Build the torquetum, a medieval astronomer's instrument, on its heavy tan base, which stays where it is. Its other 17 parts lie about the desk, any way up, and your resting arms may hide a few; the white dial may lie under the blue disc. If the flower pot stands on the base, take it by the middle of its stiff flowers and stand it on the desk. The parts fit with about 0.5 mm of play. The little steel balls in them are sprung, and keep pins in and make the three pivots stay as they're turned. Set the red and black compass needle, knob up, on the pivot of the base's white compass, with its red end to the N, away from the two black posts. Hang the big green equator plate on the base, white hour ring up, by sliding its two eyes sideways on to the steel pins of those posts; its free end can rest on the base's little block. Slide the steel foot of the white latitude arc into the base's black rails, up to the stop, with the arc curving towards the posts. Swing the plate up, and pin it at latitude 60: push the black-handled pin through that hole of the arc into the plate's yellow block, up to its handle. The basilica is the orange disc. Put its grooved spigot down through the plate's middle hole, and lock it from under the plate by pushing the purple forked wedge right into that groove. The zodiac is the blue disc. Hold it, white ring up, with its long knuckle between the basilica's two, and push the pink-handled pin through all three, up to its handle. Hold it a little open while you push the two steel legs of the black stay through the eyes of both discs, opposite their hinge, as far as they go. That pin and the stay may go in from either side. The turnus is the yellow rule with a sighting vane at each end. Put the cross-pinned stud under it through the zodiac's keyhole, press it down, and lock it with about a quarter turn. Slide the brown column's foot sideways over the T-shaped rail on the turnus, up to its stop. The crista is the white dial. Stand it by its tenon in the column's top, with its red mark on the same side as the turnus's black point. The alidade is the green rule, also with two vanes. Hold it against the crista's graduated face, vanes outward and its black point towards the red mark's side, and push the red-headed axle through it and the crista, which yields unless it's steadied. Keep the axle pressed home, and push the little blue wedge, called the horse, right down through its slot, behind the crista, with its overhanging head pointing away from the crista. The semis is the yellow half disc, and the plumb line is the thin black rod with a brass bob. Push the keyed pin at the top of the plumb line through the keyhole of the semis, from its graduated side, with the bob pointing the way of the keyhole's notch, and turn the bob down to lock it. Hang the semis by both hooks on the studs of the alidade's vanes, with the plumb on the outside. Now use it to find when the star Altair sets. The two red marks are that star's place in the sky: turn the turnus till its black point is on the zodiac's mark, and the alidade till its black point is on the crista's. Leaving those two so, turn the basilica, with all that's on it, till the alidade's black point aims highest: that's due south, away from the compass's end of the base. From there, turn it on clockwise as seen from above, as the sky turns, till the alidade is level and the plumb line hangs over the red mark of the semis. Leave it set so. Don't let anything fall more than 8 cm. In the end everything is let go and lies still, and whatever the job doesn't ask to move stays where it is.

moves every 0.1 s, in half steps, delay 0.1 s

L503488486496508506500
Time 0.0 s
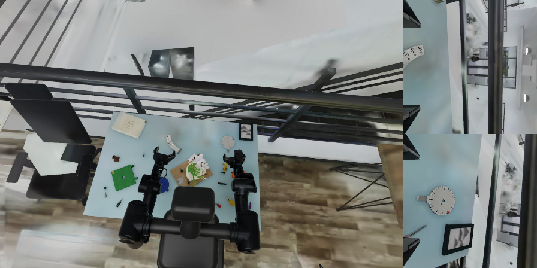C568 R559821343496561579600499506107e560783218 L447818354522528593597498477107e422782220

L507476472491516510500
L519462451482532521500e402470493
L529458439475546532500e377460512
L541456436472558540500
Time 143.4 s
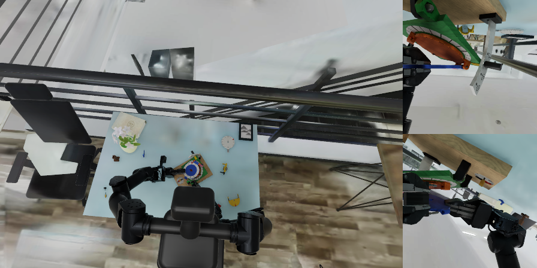C568 R493827290444502583459412475020e580777231 L478824311598480508480402507006e399767270

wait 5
R496500501
R494502502496500501490 L502500499
L502500499
L500500500
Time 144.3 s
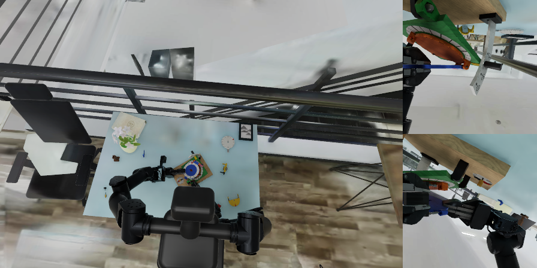C568 R492828291444503583459412476020e580778232 L478824311598480508480402507006e399767270

R498500501
R497500503 L502500499
R495500504 L502500499
R495502504 L500500500
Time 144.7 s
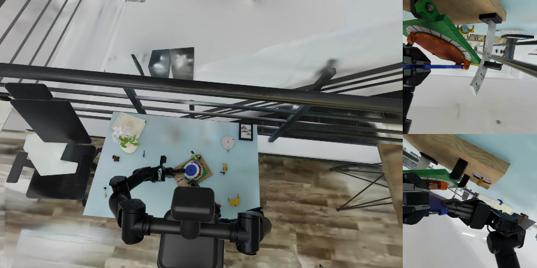C568 R491827291444504583459412476020e579778232 L478824311598480508480402507006e399767270

R493502505 L500500500
R493502505
R493502505 L502500499
R495502504 L502500499
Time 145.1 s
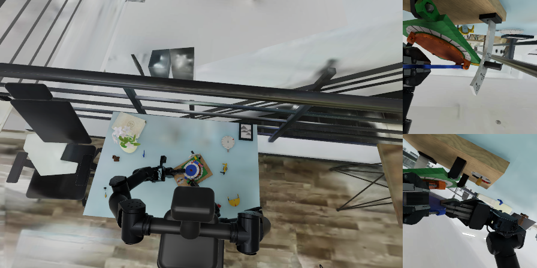C568 R490828292444504583459412476020e578778232 L478824311598480508480402507006e399767270

R495502504 L500500500
R495502504
R497500503
hold
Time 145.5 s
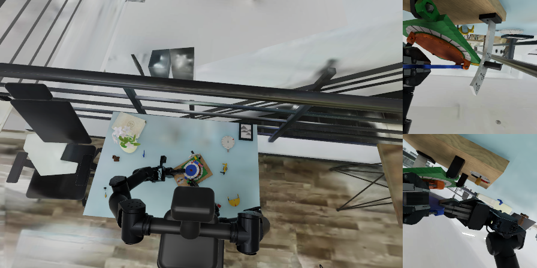C568 R489828293444503583459412476020e577779232 L478824311598480508480402507006e399767270

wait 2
R495500504
R491498505
R489500506
R487500507
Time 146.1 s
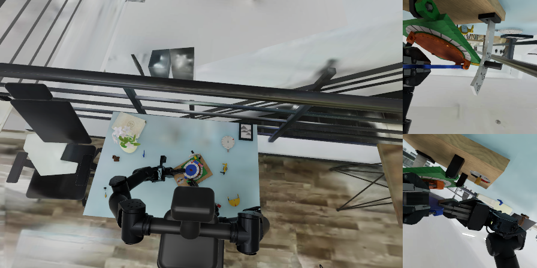C568 R489828293445504583459412477020e577779233 L478824312598480508480402507006e399767270

R486500507
R487500507
R487500507
R486502507
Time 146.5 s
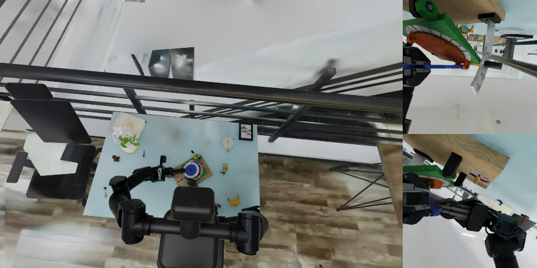C568 R487828294445504583459412477020e576779234 L478824312598481508480402507006e399767270

R486502507
R486500507
R489500504
R492500503
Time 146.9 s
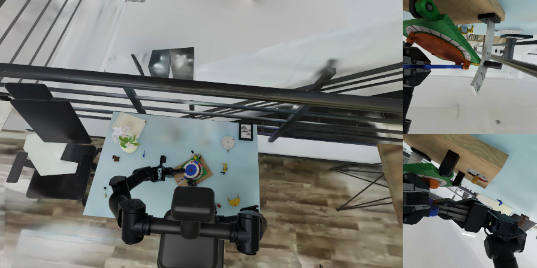C568 R485829296445504583459412476020e574780234 L478824312598481508480402507006e399767270

R494498502
R494498502 L503500497
R494498502 L503500497
R494498502 L503500497
R494498502 L503502497
R494498502 L503502497
R494498502 L503500497
R494498502 L503500497
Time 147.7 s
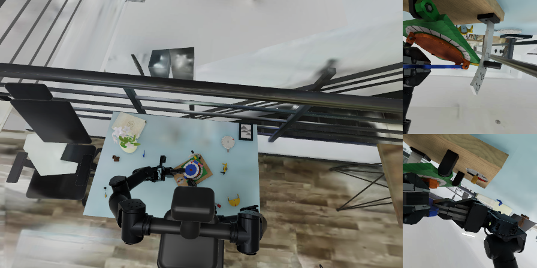C568 R485829296445504583459412476020e574780234 L478824312598481508480402507006e399767270

R494498502 L503500497
R494498502 L503500497
R494498502 L503500497
R496500501 L503500497
R498500501 L503500497
R498500501500500500514 L503500497
R498500501500500500513 L503500497
R498500501500500500511
hold
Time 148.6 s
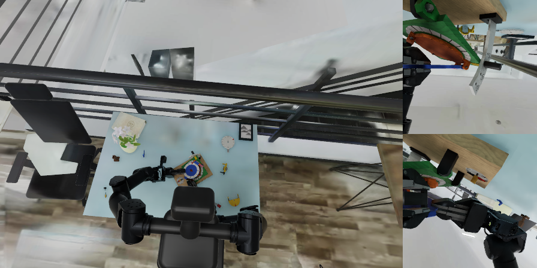C568 R485829296445504583459412477030e573780234 L478824311598481507480402507006e399767270

hold
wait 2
R508498487
R517498475
R523500464
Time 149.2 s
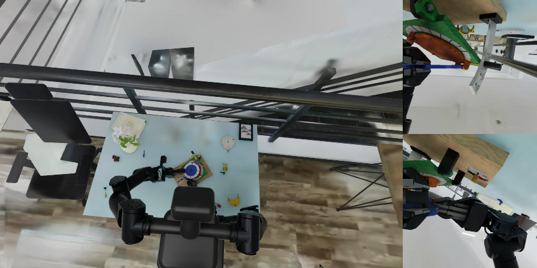C568 R486828295445503583459412476031e574780234 L478824311598481507480402507006e399767270

R524500462
R530484459
R538468459
R535472466 L499500504504506501494
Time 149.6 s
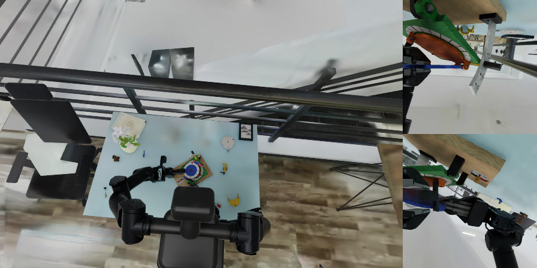C568 R490827289445503583459412476031e578778231 L478824311598481508480402507006e399767270

R527480475 L500498506508512504494
R531486493497502499500 L501498508510518505494
R543492506497504497500 L499498509511520507494
R573492525494510494500 L501498510509522507494
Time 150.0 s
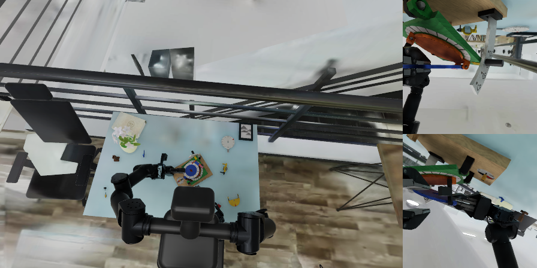C568 R497822285445504584458412477031e586774229 L478824312598482498482402503006e402766274

R598488537491514493500 L501496510509522507494
R616490552490520491500e568450493 L503496509511522507494
R619494559488522490500e561450493 L501496508511520507494
R618500564485526488508 L503496508509520507494
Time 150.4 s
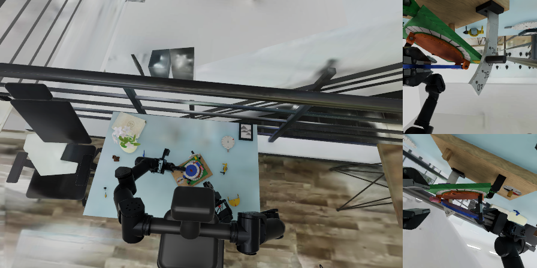C568 R512820292453511588453413486031e596768229 L478824313598487484486401499006e406764280

R617502564485526488508 L503496508509522507494
R613502568484528491511 L503498509511522507494
R614504570482532492507 L503498509511520507494
R612506568480534490514 L503498508508518506494
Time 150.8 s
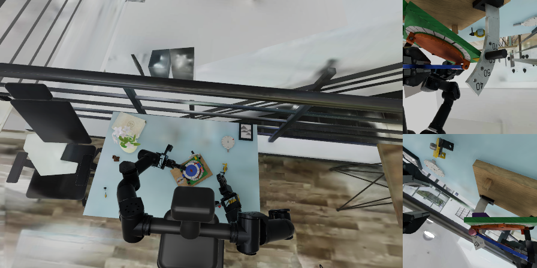C568 R536822304472526592446416507040e605759230 L479823315595492469490401494006e411761286

R612508568480534490511 L502498506508516506494
R613510566476538494512 L501498504503506503494
R615512565473542495507 L500500500
R611516560465548498519 L499500498498498501514
